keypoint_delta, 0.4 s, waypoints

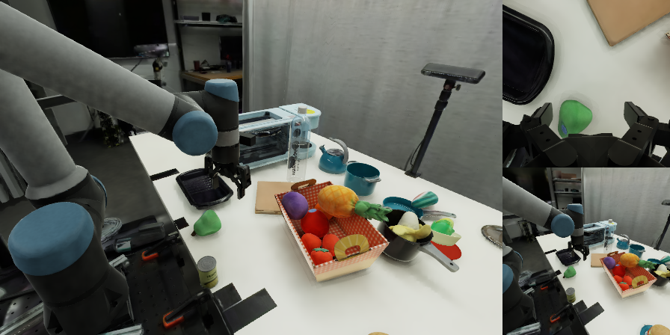R -70 402 584, 0 100 -1, 83 0 -56, 85. Camera 518, 0 49 87, 100 0 0

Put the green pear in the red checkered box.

R452526471527499529472500474
